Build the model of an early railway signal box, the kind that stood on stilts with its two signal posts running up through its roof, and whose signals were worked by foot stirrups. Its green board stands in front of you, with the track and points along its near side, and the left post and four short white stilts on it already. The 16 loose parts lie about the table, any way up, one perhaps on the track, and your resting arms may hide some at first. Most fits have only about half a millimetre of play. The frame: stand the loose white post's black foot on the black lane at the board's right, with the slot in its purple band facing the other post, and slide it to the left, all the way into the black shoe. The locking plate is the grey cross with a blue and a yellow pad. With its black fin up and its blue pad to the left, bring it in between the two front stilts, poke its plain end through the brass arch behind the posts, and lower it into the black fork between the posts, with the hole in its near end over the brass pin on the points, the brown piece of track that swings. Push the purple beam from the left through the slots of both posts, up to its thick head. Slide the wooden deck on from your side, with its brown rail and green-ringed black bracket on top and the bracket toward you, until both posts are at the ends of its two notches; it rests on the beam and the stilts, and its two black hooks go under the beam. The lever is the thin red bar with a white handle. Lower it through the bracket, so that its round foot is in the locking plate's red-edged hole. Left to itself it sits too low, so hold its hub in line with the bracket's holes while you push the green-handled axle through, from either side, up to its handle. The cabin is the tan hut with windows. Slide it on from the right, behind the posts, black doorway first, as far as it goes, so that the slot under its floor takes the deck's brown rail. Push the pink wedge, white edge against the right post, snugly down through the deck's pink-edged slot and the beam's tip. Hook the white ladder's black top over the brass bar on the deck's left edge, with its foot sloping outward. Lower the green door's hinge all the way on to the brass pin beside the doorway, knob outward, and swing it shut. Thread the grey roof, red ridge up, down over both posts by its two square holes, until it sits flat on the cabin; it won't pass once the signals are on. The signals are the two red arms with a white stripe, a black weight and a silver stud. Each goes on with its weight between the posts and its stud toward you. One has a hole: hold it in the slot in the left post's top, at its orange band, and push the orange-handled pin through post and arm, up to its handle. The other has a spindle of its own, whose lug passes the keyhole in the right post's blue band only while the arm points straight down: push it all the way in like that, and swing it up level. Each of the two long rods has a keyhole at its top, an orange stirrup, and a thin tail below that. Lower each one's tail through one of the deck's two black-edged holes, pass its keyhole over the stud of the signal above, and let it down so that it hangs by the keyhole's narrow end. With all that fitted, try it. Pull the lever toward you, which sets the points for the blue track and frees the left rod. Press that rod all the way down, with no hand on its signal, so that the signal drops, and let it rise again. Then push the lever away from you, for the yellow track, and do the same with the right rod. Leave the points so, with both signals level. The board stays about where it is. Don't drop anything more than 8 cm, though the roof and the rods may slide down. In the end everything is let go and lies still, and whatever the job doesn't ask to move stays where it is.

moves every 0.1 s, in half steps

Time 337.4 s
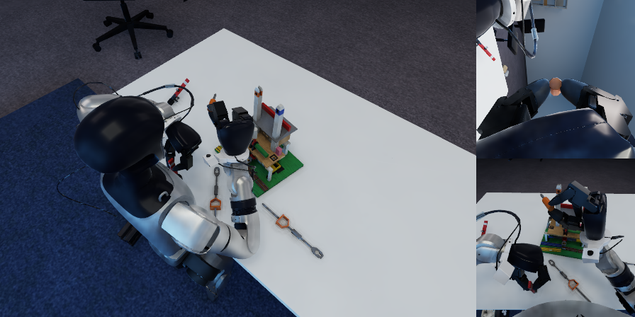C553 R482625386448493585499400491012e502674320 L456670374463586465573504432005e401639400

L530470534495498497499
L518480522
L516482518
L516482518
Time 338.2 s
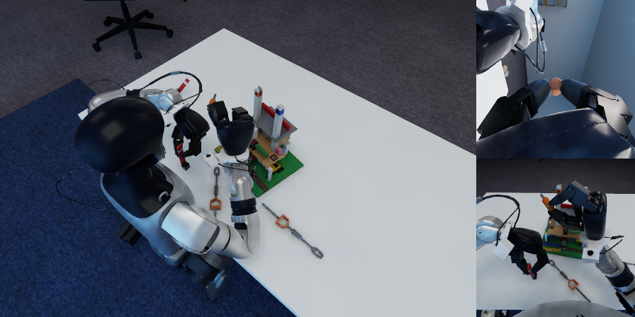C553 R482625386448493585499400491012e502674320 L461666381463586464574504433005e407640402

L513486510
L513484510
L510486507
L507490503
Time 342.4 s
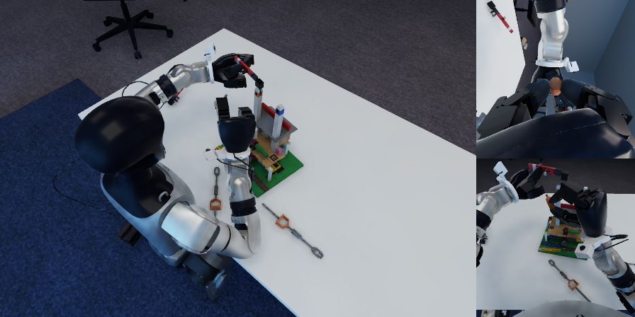C553 R487628391469510595487401506012e503673320 L505623420546454424582489556005e432642406

R525514523483534481492 L531496506478486500499
R525514523483534481492 L511496501491494500499
R525514521483534481492 L501496498
R525512521482534482492 L500496496
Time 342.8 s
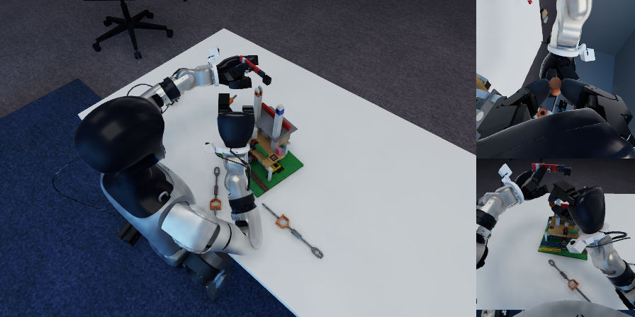C553 R492631395490523597478405521011e503672322 L507623422550448430579494561005e434643405

R524512520484532483492 L500496496
R521510517487528485492 L501496494
R520510514488524488492 L501496494
R514506509493516492492 L500496496
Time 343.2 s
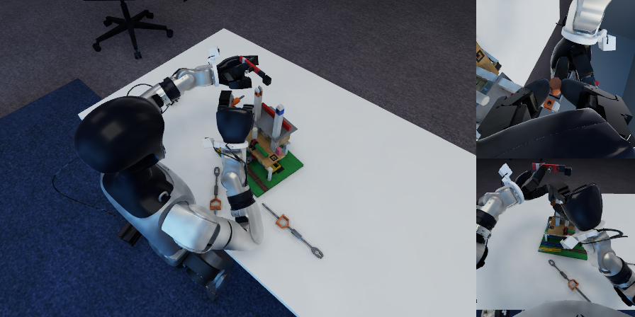C553 R495633397507531595474409532011e504671325 L507623421549448430579494560005e434643405

R512506508494514495492
R511506510494514493492
R513506510493516492492
R515506511493518492492
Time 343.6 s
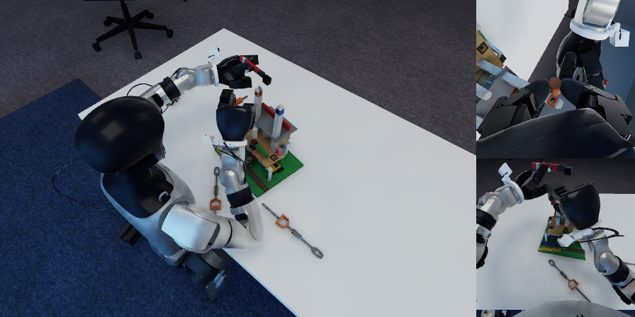C553 R497634399515535593474411538011e504670326 L507622421549448430580493560005e434643405

R511504510494514493492
R508502506498508495492
R504500502
hold
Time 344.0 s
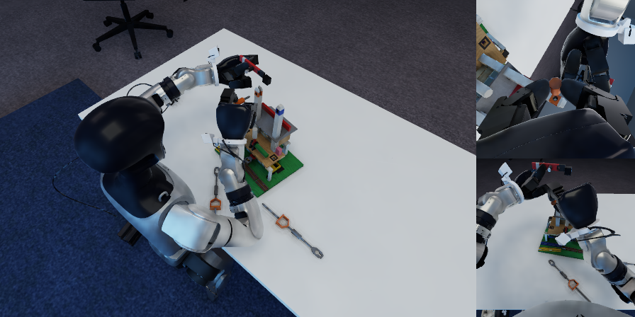C553 R498635400520536591473413541011e504670327 L507622421549448430580493560005e434643405

hold
R503496499
hold
hold
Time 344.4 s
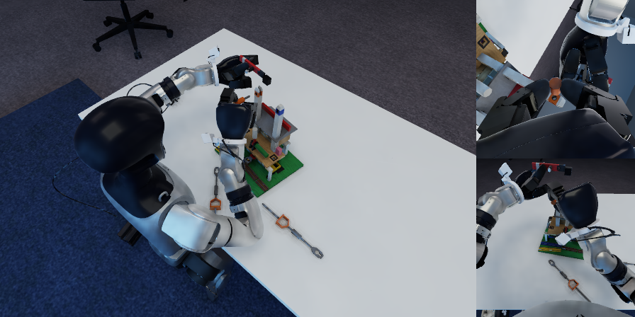C553 R498635400520536591473413540011e504670327 L507622421549448430580493560005e434643405

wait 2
L501514498
L501526498499502502499
L501524498
L502524496496502503499
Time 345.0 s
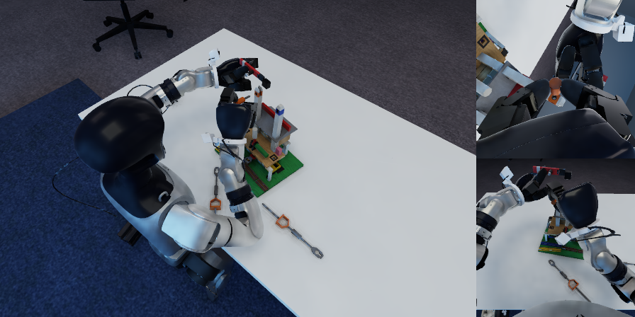C553 R498635400520536591473413540011e504670327 L507625421549449429580494559005e433644405

L502524501
L501524498
L501522498497502501499
L501522498
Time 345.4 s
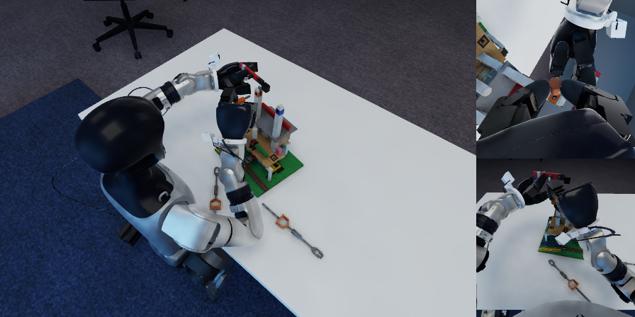C553 R498634400521536591473413540011e504670327 L507628420549449429581495559005e433646405

L503516499
L502516501
L502518501496500503499
L501514498
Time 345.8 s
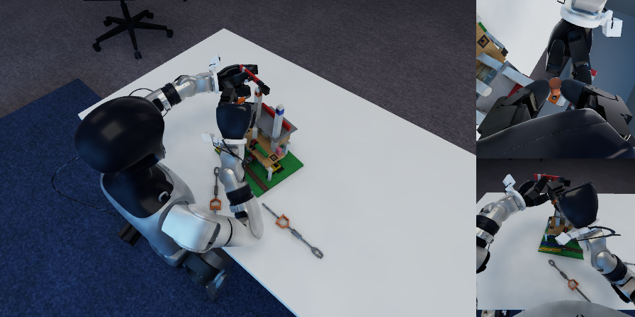C553 R498634400521536591473413540011e504670327 L507630420549449429581496559005e433646405

L501510498
L501508498
L502508501
L502508501
L502508501
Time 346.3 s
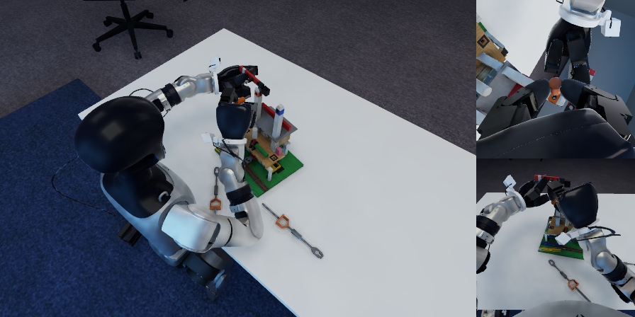C553 R498634400521536591473413540011e504670327 L507630420549449429581496559005e433647404

L500506500
hold
hold
hold
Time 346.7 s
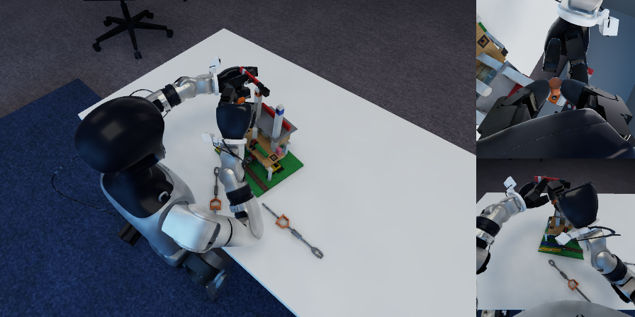C553 R498634400521536591473413540011e504670327 L507631420549448430581497559005e433647404

hold
L502500501
L502500501498500499499
L502504501
L499504502
L499508502
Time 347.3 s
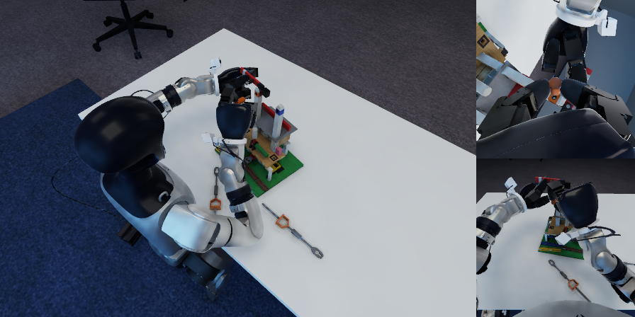C553 R498634400521536591473413540011e504670327 L507632420549448430581498559005e433647404

L499510502
L500510500
L500510500
L500508500
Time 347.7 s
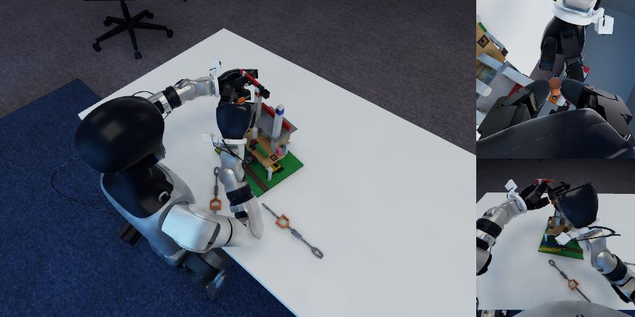C553 R498634400521536591473413540011e504670327 L507633420549448430581497559005e433648404

L500504500
L500504500
hold
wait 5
R505502503 L500506500
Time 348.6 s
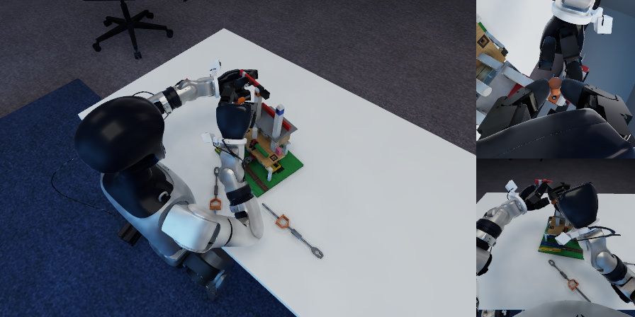C553 R498634400521536591473413540011e504670327 L507634420549448430581497559005e433649404

R511502505499502502493 L500514500
R514502509 L500516500
R513502510 L500516500
R510502507 L500512500
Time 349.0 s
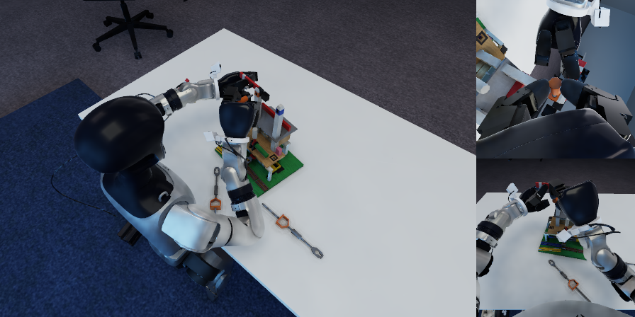C553 R500634401521536591474412541011e505669328 L507636420548447430581496559005e433650403

R508504506 L500512500
R508504506 L500516500
R506502505 L501518498
R503502504 L501518498
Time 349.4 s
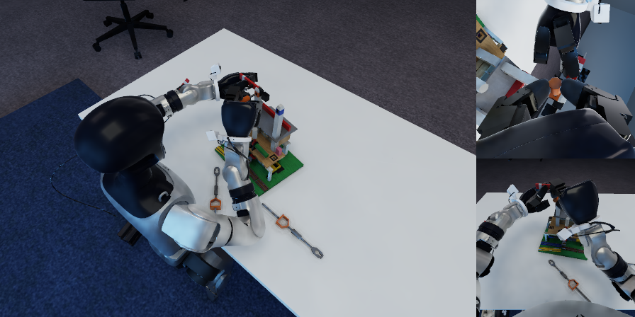C553 R501635401521536591474412541011e505669328 L507636420548447430581495559005e433650403

L503516499
L502514501
L502514501
L502512501
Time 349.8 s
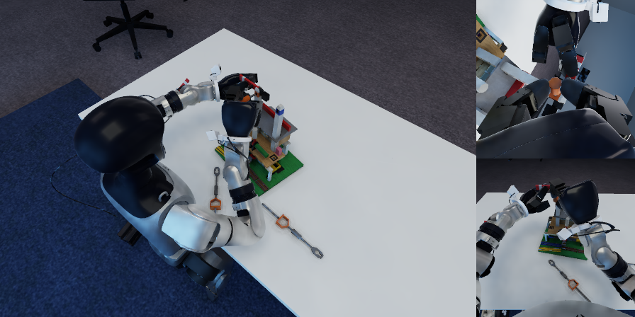C553 R501635401521536591474412541011e505669328 L507637420547447430581495558005e434650403

L502510501
L502510501
L500508500
L500506500
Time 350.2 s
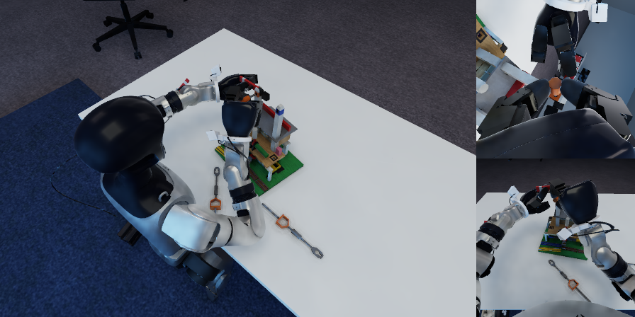C553 R501635401521536591474412541011e505669328 L507638420548447430581496558005e434651403

hold
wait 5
L501500503
hold
hold
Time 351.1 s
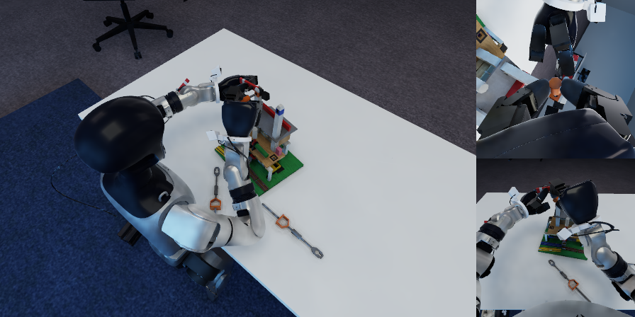C553 R501635401521536591474412541011e505669328 L507639420548448430581497558005e433651403

hold
L502498501
L502500501
L502502501
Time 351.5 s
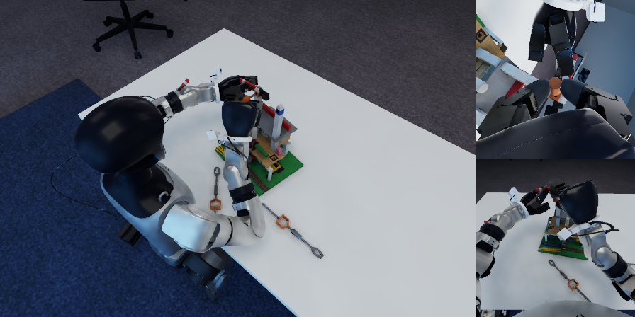C553 R501635401521536591474412541011e505669328 L507639420548448430581498558005e434651403

L502504501
L502504501
L502502501
L500502500
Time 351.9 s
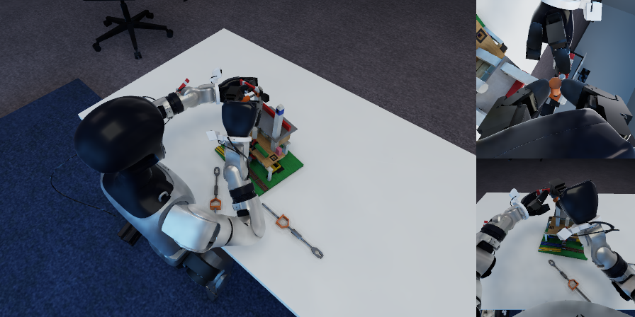C553 R501635401521536591474412541011e505669328 L508641420548448430582498558005e434651403

L500502500
hold
L501496498
L501494498
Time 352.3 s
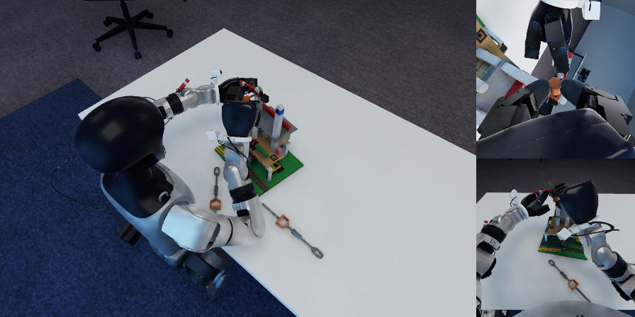C553 R501635401521536591474412541011e505669328 L507641420549448430581498558005e434652403

L501494498
L501496498
L501496498
L501496498
L501496498
L501496498
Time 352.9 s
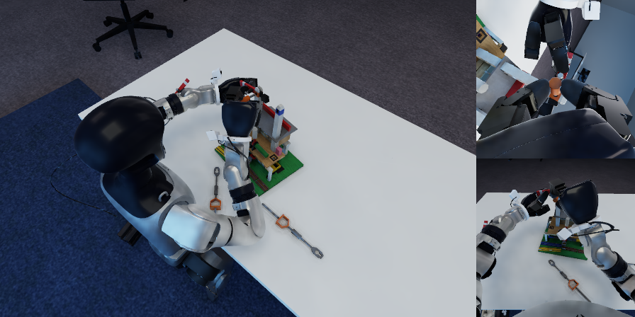C553 R501635401521536591474412541011e505669328 L508641420549448430581498558005e434652403

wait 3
R500500500500502500493
L500496500
R504500502
R505500503
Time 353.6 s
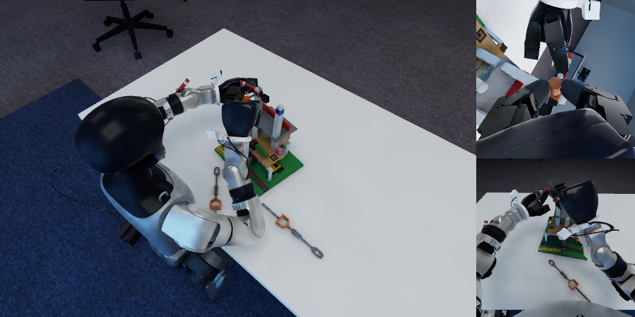C553 R502635402522536591474413541011e505669328 L508641420549448430581498558005e434652403

R509500504
R508500506
R508500506
R509500504
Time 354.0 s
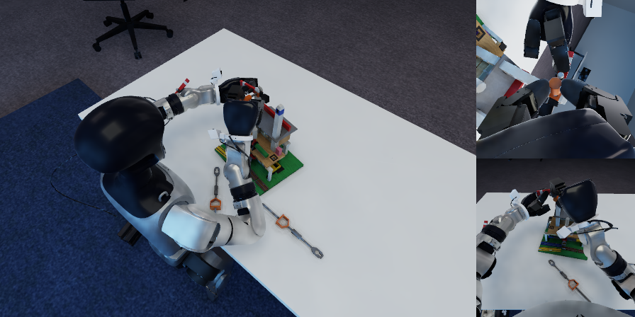C553 R503635403522536591474413541011e505668328 L508641420549448430581497558005e434652403

R505498503
R504498502
hold
hold
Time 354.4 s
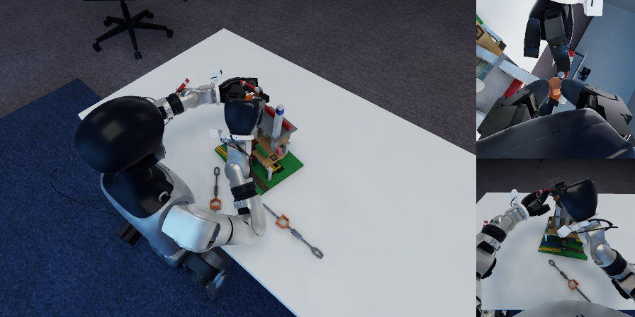C553 R503635403522536591474413541011e505668328 L508641420549448430581497558005e434652403

hold
R504498502
R507498503
R508500506
R508500506
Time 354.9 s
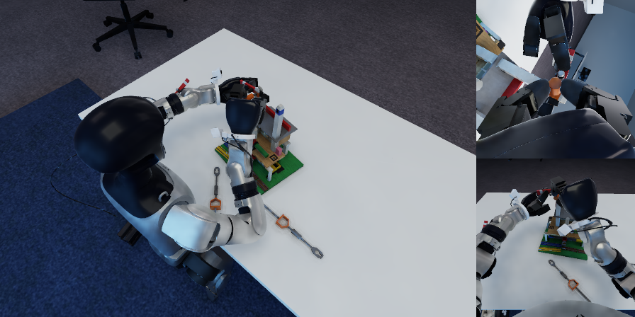C553 R504635404522536591475412541011e506668329 L508641420549448430581497558005e434652403

R507500503
hold
hold
hold
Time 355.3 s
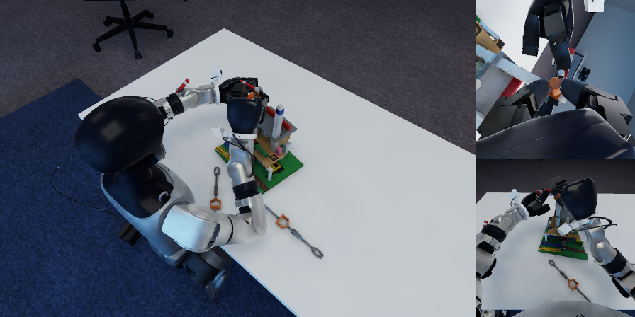C553 R505635404522536591475412541011e506668329 L508641420549448430581497558005e434652403

hold
R504500502
R506500505
R508500506
R508500506
